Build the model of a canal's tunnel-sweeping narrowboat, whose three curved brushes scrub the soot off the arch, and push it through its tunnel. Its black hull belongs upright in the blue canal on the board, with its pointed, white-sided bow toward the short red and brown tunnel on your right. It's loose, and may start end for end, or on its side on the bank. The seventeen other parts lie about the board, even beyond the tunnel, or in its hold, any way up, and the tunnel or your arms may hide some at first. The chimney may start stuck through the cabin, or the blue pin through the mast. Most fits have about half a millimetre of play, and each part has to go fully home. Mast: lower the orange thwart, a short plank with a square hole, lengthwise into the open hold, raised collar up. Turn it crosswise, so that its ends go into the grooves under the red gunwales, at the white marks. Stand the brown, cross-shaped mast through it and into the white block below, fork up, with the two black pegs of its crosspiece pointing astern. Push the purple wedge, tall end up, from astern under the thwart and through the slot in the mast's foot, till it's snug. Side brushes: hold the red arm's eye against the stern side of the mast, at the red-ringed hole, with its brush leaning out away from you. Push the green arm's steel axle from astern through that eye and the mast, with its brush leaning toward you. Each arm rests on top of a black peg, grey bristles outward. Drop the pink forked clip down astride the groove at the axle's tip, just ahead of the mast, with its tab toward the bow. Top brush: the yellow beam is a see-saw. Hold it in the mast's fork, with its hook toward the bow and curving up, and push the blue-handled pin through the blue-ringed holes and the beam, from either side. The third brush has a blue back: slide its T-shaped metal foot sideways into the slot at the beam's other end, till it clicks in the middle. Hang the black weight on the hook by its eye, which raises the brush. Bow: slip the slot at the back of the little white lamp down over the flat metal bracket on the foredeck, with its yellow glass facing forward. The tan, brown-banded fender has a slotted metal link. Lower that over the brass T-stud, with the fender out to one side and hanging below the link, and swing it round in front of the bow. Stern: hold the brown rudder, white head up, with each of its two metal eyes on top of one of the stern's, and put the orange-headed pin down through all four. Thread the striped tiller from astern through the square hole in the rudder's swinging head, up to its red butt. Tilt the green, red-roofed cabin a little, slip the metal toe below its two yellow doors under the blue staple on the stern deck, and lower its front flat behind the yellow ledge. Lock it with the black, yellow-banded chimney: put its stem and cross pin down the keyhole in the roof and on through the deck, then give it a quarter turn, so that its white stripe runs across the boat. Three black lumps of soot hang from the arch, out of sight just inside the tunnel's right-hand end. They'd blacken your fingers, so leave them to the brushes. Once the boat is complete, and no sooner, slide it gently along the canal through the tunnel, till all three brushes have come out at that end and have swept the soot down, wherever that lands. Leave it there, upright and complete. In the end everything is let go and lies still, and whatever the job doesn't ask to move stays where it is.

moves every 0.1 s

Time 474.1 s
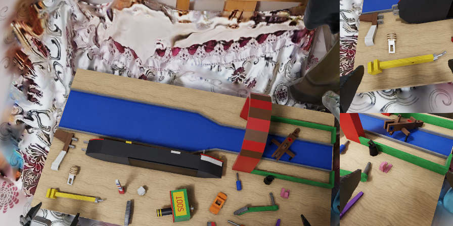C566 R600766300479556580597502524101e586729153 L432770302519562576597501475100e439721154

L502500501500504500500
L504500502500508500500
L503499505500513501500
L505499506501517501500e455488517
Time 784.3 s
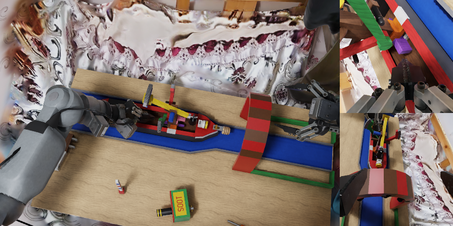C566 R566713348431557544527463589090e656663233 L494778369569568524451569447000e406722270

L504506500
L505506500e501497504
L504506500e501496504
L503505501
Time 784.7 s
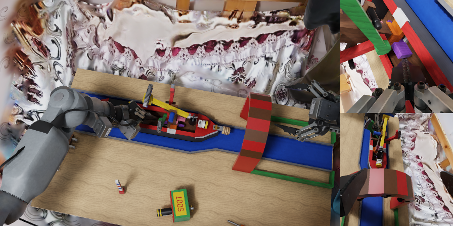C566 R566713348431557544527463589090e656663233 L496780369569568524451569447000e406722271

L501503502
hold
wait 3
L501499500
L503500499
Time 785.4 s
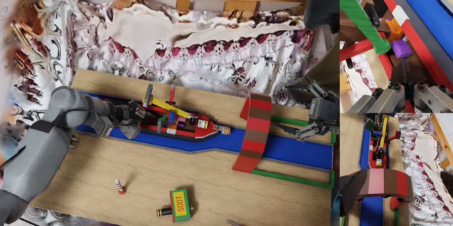C566 R566713348431557544527463589090e656663233 L496781370569568524451568446000e407722271

L505500498
L506500498
L505500498
L504500498
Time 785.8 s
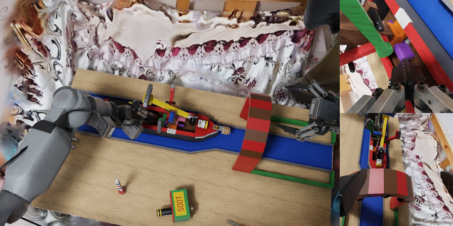C566 R566713348431557544527463589090e656663233 L498780369569568524451569446000e407723272

L503500498
L503501497
L503501497e498495502
L503501497e498495502
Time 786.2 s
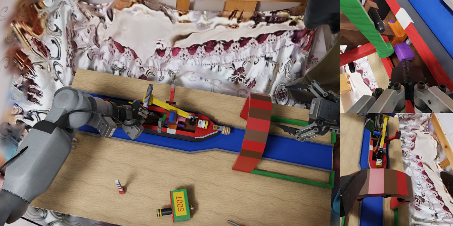C566 R566713348431557544527463589090e656663233 L498781369569568524451569446000e407722272

L502500497
L502500498
L502500498
L502500498
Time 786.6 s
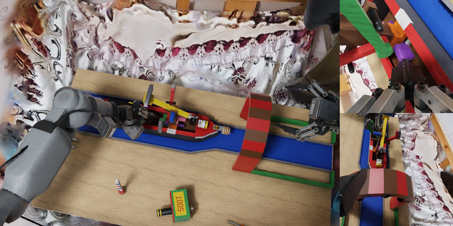C566 R566713348431557544527463589090e656663233 L498781369569569524451568446000e406721272

L502500498
L501500498
L501500499
L499500500
L497500501
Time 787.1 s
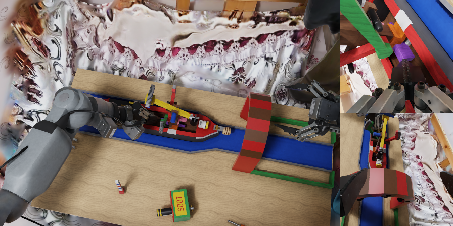C566 R566713348431557544527463589090e656663233 L499780369569568524451569447000e406721272

L493499501
L489497502
L484491501
L480486500
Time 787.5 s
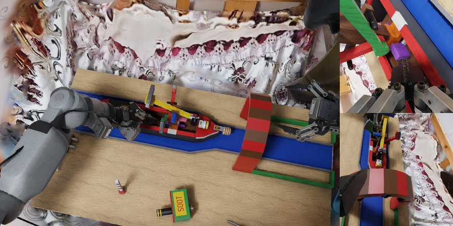C566 R566713348431557544527463589090e656663233 L496779367570568523450568446000e405720271

L482484501
L485486502
L491491502
L494495504
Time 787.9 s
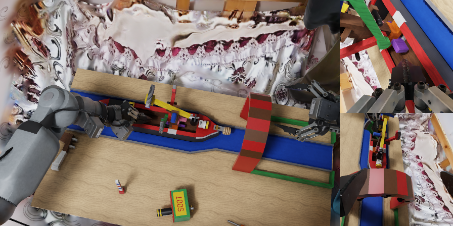C566 R566713348431557544527463589090e656663233 L492775366569568523450568446000e402718269

L497498504
L496498504
L496498504
L496498504
L497499503
L497499502
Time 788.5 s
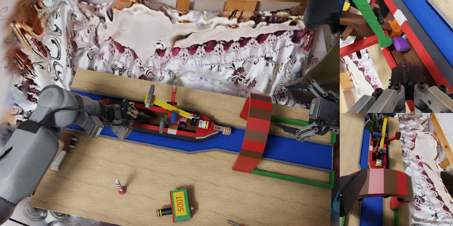C566 R566713348431557544527463589090e656663233 L491775367569568523451569447000e402718269

L498500501
hold
hold
hold
L494496499498498503500
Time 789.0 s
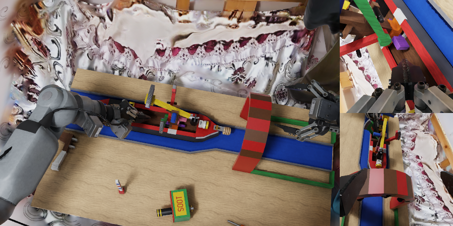C566 R566713348431557544527463589090e656663233 L490775367568569524450568445000e401717269

L488493498496496506500
L479486495495494509514
L473485492494492510507
L480488494496494507506
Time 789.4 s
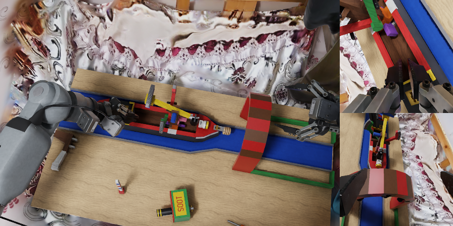C566 R566713348431557544527463589090e656663233 L481771366557578524449557435007e398712268

L480489493496495507512
L473490491494494508513
L472488493495494508510
L472490493496494508519
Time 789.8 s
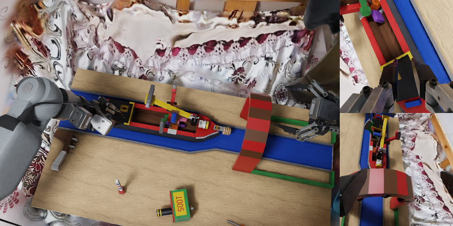C566 R566713348431557544527463589090e656663233 L470767363546586523450546426021e394707266

L470491492495494508517
L470492492495494508512
L469495492495494508512
L467497491494493509510e492481498
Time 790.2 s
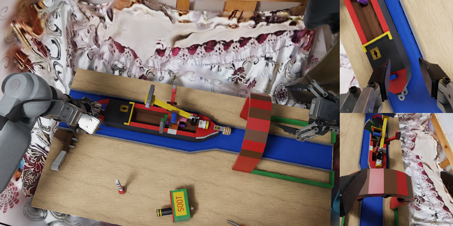C566 R566713348431557544527463589090e656663233 L457764359533592519453534419040e392703264

L469498492495493508507e493480499
L469501492494493509500
L467506490493493511500
L475505494495494508500
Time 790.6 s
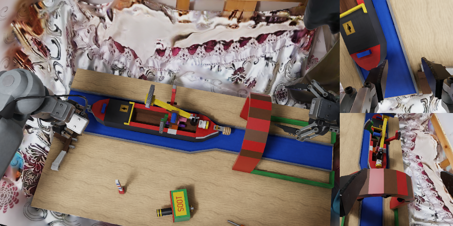C566 R566713348431557544527463589090e656663233 L444765356519597514458521411044e390697264

L477511494494493508500e499487505
L475516493493492510500e501486507
L480514494495495508500
L490514497496496506500
